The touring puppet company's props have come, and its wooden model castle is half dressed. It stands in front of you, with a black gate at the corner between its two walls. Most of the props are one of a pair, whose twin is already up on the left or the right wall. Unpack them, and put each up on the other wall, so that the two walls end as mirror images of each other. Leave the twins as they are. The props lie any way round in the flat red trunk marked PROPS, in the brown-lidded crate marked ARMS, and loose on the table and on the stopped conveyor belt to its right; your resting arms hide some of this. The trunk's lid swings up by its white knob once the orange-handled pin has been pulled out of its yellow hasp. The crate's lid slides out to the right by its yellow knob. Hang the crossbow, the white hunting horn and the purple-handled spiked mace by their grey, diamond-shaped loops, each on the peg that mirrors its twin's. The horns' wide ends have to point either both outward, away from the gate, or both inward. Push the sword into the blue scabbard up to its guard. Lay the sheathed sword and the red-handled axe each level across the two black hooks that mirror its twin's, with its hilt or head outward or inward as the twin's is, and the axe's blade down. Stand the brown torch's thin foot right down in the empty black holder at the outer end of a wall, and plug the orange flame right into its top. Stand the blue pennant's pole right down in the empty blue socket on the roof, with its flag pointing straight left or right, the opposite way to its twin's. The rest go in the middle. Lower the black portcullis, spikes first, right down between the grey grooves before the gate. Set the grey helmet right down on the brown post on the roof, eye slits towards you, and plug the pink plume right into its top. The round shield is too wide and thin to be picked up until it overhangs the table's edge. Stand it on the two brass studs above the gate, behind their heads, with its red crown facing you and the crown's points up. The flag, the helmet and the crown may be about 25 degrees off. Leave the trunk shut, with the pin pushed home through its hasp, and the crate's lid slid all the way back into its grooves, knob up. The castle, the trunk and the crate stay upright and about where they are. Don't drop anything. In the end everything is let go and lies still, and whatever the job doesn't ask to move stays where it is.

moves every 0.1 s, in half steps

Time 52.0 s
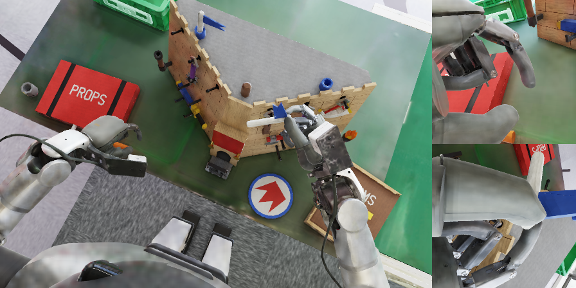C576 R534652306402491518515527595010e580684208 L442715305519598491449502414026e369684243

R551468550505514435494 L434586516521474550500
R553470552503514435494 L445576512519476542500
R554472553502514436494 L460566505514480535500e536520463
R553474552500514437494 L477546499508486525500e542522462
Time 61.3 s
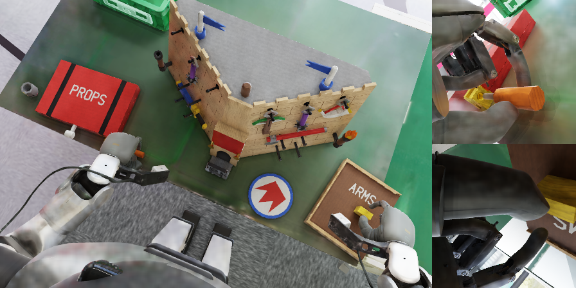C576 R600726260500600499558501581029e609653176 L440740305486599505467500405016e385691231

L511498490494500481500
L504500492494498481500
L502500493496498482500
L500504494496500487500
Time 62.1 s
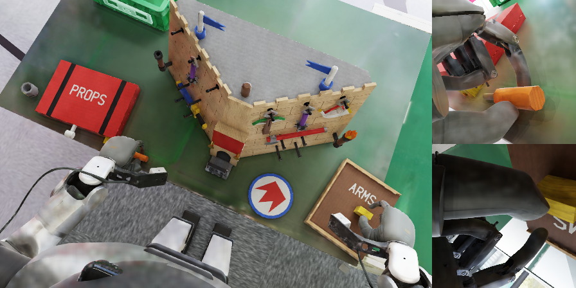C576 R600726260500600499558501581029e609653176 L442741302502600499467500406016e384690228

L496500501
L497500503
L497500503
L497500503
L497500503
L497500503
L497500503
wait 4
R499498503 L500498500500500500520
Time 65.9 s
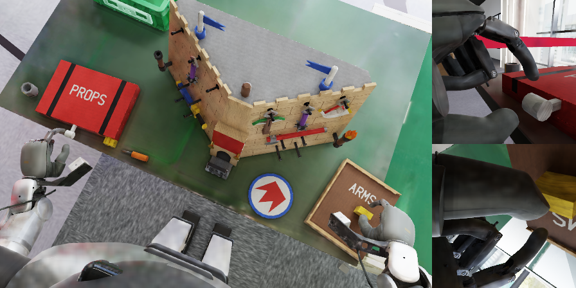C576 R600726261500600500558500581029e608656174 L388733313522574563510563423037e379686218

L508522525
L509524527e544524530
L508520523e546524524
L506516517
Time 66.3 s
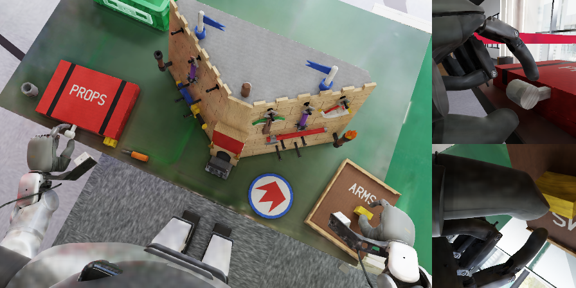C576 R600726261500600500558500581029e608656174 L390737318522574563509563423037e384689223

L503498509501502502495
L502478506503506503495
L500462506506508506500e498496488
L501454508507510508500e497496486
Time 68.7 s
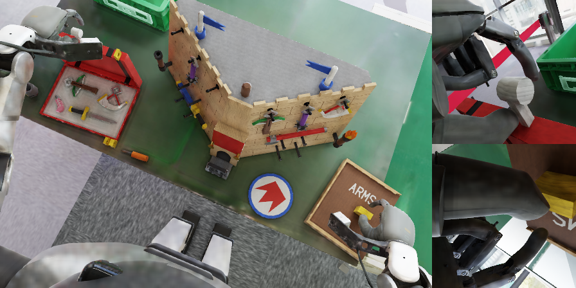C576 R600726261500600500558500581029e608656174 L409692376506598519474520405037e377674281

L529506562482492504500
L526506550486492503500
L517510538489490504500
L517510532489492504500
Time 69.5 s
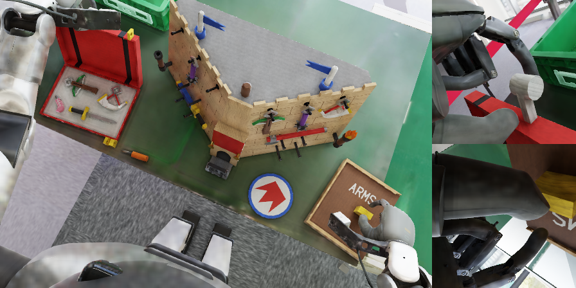C576 R600726261500600500558500581029e608656174 L414695389502600504484505401037e390664297

hold
hold
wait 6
R497512499 L499484498500500500506
R496522499 L499468498500500500506
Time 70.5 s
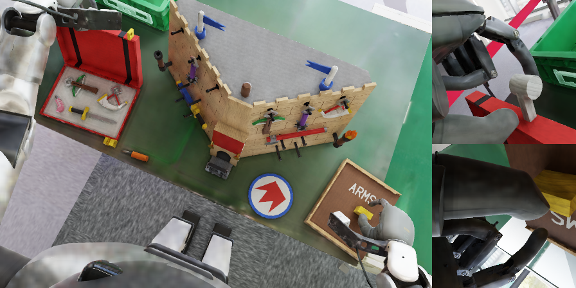C576 R600727261500600500558500581029e607657174 L415694388502600504483504402037e390664297

R494534496 L496456501
R494538494 L494452502
R496532493 L480464498503496501500
R500524494e485522494 L465476495506492504500
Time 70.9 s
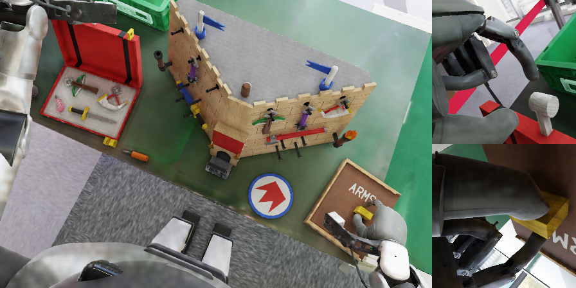C576 R599732261500600500558500581030e605660175 L413686388500600505485505401037e388663297

R504516499500500500488e487520494 L441494482504488507500
R504514501498500501488 L428506469503486509500
R504508501498500501476 L413524456502484512506
R504504499500500500481 L409538444500482513506
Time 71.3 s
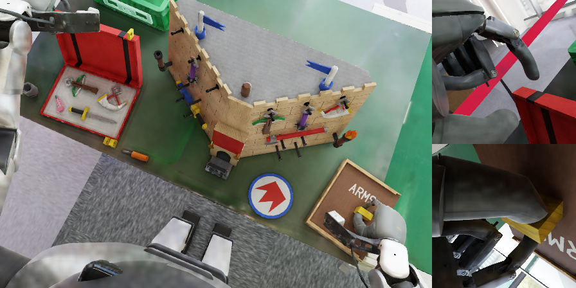C576 R600734262500600501558500581017e604663175 L398688381493599507494507400039e381669290

R501504496500500500487 L411556442496482514505
R499504496497500499487 L418564443496482512500
R499504496497500499487e490512491 L421570447496482512505
R499504496e490514489 L423574448494482513500e466522444
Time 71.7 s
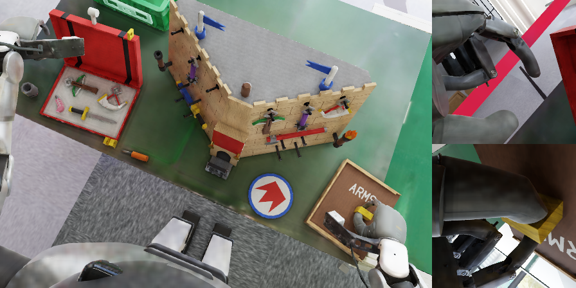C576 R600734262501600500558499582017e603663174 L382702370483598503507504400043e375676277

R514504485 L426578449494484513505e471518446
R530504475 L424578450494484515500
R552504459 L428580448494482515500
R562504452 L433580447494482513500
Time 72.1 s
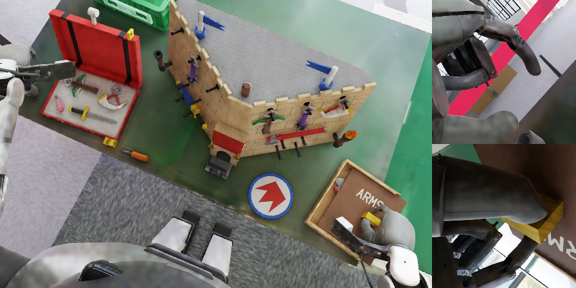C576 R604734258500600501557499582017e604662172 L369715361474596497517502401045e371679268

R567504450 L442570454493484511500
R567504450 L451562462494486508500
R567504450 L467542477497490505500
R567504450 L478530484497494505500
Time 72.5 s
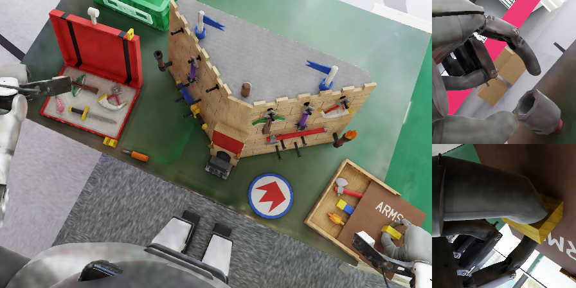C576 R619734248500600501557499582017e606656168 L359728353468594491527500404045e371682263

R562504454 L490512495
R557504455 L497506497
R542504467
R533504474e497502491
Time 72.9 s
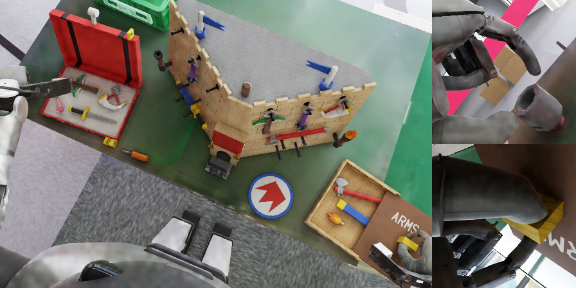C576 R629734241500600500557499582017e607654166 L358730353467594490527500404045e371682262

R518504483e496504493
R505504490
R501504496
R503504495
R501504496
R501504496
R501504496
R501504496
R501504496
R501504496
R501504496
R501502496
R501502496
R501502496
hold
R501502497500500500522 L503498501500494500500
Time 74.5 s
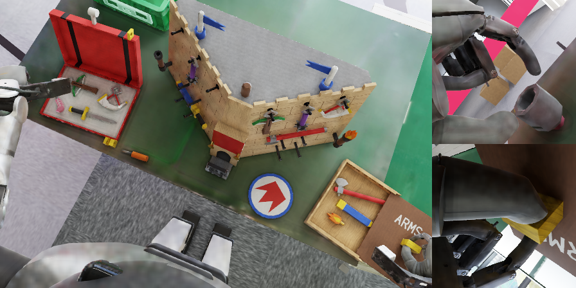C576 R630735240500600500558499581017e606654166 L358730352467594490528500404046e371682262

R501502497500500500522 L504496501502490499500
R498498494500500500513 L505496503501490497500
R494492496 L503498503499490498500
R497476499 L501498504
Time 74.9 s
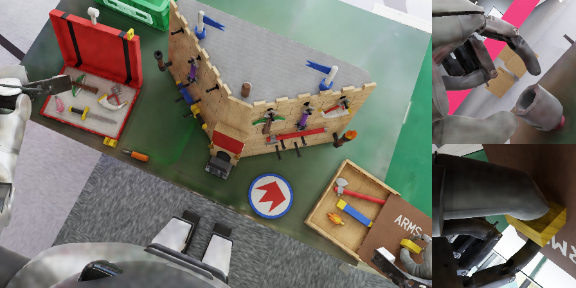C576 R629735239500600499558500581030e607653165 L359729353468594488534500406046e374683263

R499460503
R501456504 Le512506498
R501462504 Le512508498
R501478502
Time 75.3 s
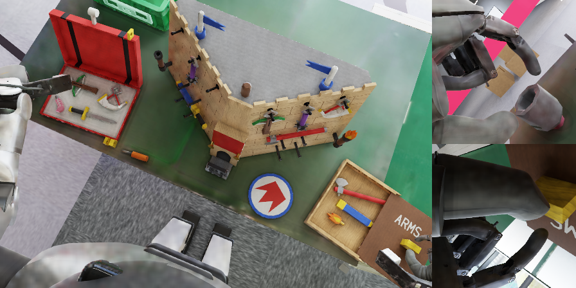C576 R629728238500600499558500581030e608647164 L359729353468594488535500406046e375684263

R501488504
R499494504
R499492504
R501492504
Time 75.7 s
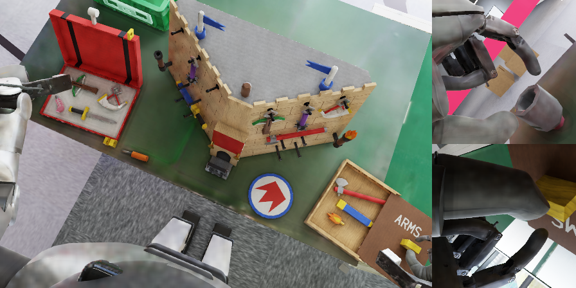C576 R629728238500600499558500581030e609646164 L359729353468594488535500406046e375684264

R501494504
R502494506
R502494506
R501494504
R500494506
R500494506
R500494506
R500494506
R502494506
R499494504
R499496503
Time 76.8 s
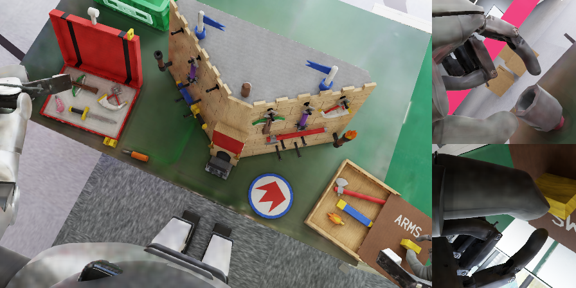C576 R629727239500600500558500581030e609646164 L359729353468594488535500406046e375684264

hold
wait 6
L497512499
L492522496
L490530495500498500500
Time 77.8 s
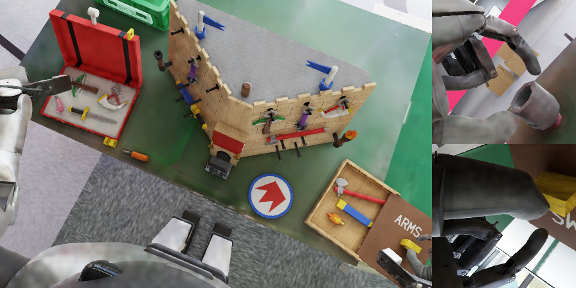C576 R629727239500600500558500581030e609646164 L358732353468594488535500406046e376684264

L490534495
L494530496
L495522497
L496512501500500500491
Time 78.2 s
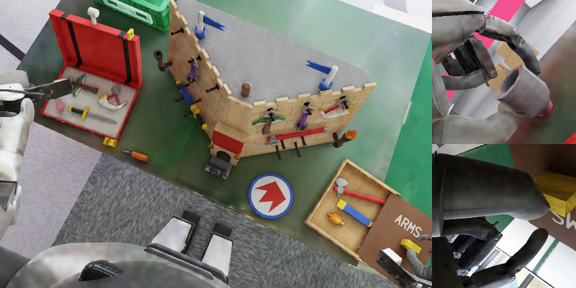C576 R629727239500600500558500581030e609646164 L356737352469594488536500407046e376684264

L496506506500500500491
L497502505500500500460
L499500503501500502461
L498498501501500502470
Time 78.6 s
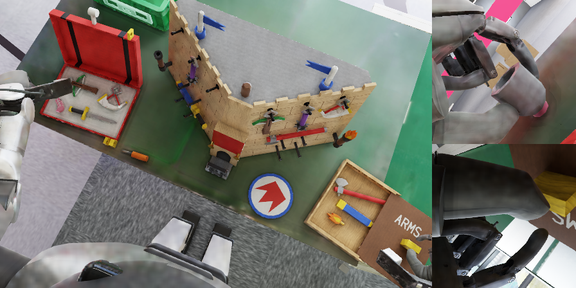C576 R629727239500600500558500581030e609646164 L356737353469594488536500407033e376684265

L498500501499500503471
L500500500498500501471
L500482500
L498466501
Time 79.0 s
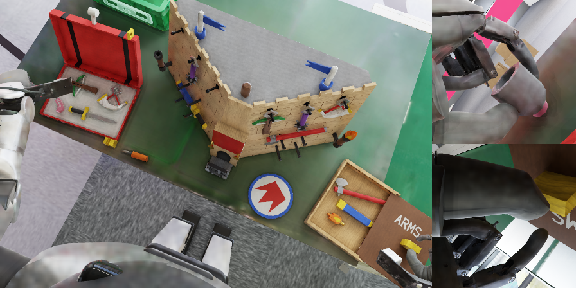C576 R629727239500600500558500581030e609646164 L357735353469594487536499407033e376684265

L492460503
L494466500
L496480499
L496492499
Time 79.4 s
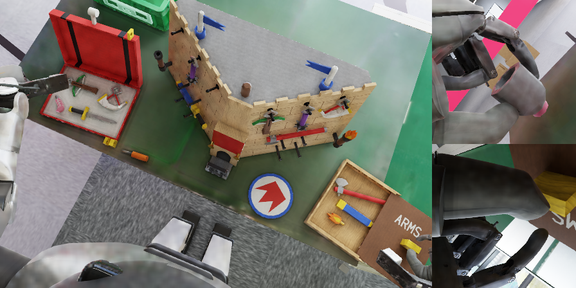C576 R629727239500600500558500581030e609646164 L356730353469594487536499407033e375683264

L496500499
L496500499
L496498499
L496498501
L496498499
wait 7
R484494508501496502500 L515496495499502492490
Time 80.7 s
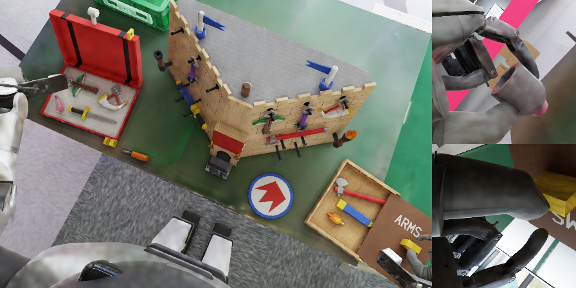C576 R629727239500600500558500582030e609646164 L356730353470594487536499407033e374683263

R467488515503492501500 L532490487496504482490
R441480524505488503500 L559486474491508467490
R419474529508484504500 L579484465487510456490
R398472530508478504500 L595482455485512450490
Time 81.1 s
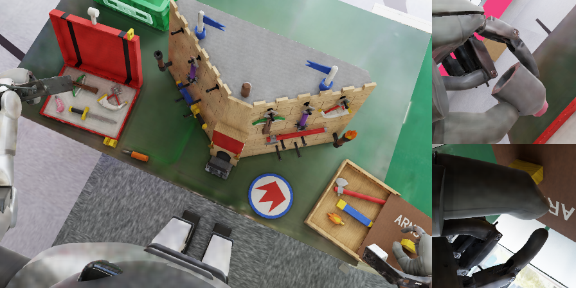C576 R615722245498600505549496587030e609644163 L369726347494598481528483406033e376685261

R388470532508478504500 L603484448484514446490
R382470532508478506506 L604488446483512444490
R383468533510478505506 L604488446482510447490
R383468533512478504506 L606488445482510447490
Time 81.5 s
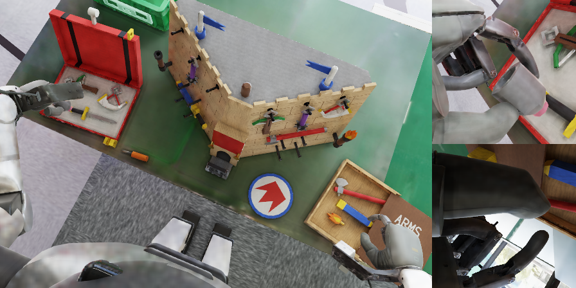C576 R592716251495599511535492593034e609646164 L391724335529590467509463408033e381688257

R382466532513478506500 L607486447482510447490e515510482
R381466530513480506505 L604486446481510449490e494504477
R381464530512480504505 L603490438478510453490
R381462528513480506506 L603490436474510454490
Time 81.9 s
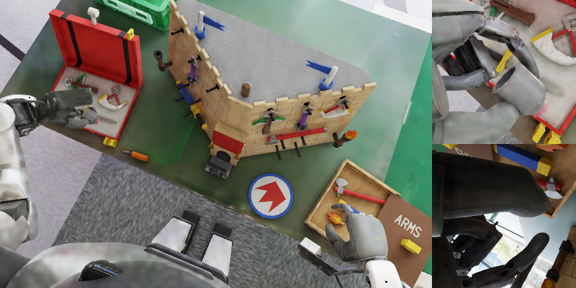C576 R567709257490598518521485597038e606655166 L412720324557568453486451414033e382689253

R381462528515480506505e467572513 L607488434474510454490e415470474
R381462528514480504505e460580518 L603484438473508456490e389456483
R379462524513480506505 L595496419466512463490e438474485
R379460524515480506506 L598492422470510462490
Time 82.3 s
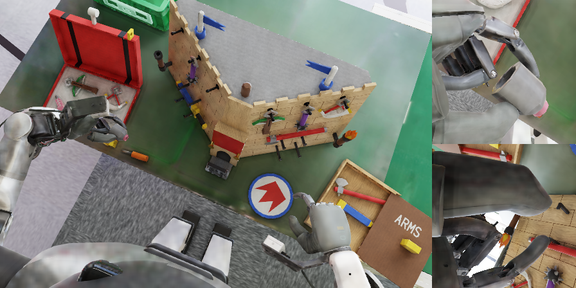C576 R543701262484596525508476597043e598669171 L434715311571536440465444425033e372686250

R379460524515480506505 L601480436473506458490
R381460523513480506500 L603476438471506459490e522512490
R383460523512480504500e429572552 L604474439469506460490e516508497
R400466517511484502500e432560542 L599476437470508462490
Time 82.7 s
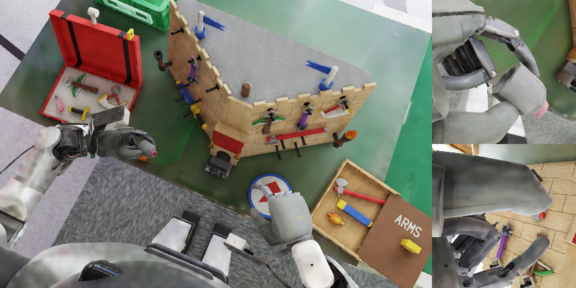C576 R519694266478593530495468595045e587683181 L454710299574500433445443439033e378689248

R418472513510488503500 L603472438470508462490
R437484509507488502500 L603468438468506462490e542516494
R450488508504490501500 L603466438468506462490e538512500
R455494505504492499500 L599468437469508464490
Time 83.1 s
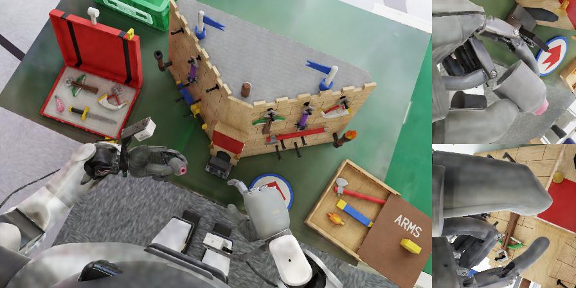C576 R508691268475591532489464593045e580688187 L472704288568469433430448452032e386692246

R455494505504492501500e467518520 L602462438466506463490
R461498503502492499500e472514516 L591464444470504468490
R465502501502492499500 L578468450474506473490e547506501
R479502501 L554478465481504481490e523502513
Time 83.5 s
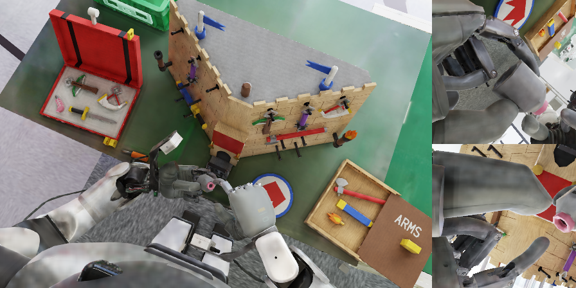C576 R500691268474591533484462591045e575691191 L492697276554439442416458466032e399694242

R492500501 L536488475490504491490
L518492490494502496490
L509494495
hold
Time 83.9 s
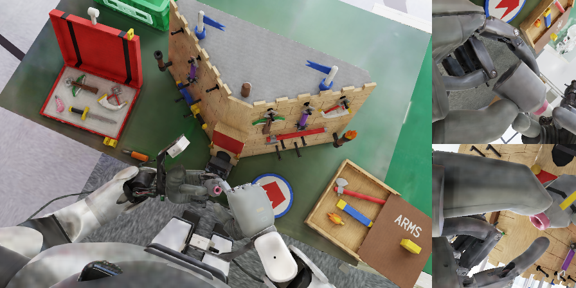C576 R499691268473591533484462591045e575691191 L495696274552436444415459468032e401694243

hold
hold
hold
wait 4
R497510503499500498500
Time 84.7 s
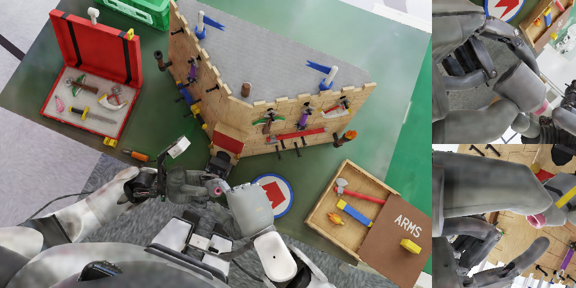C576 R499691269474591533483462591045e574691191 L495695274552436444414459468032e401694243

R494518506501498496500
R494522506
R494522508501498497500
R494520506
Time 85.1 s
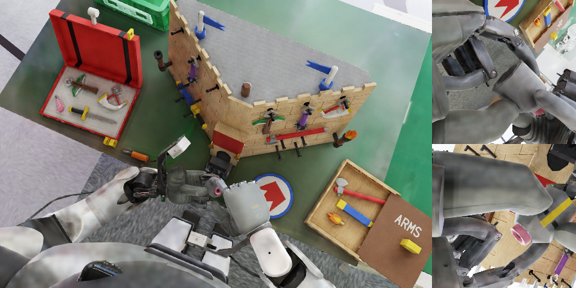C576 R498695270476591533481462591045e574691193 L495695274552436444414459468032e401694243

R496514506e506496513
R498508507500500500492e508494516
R501502510499500498492
R500500506500500500460
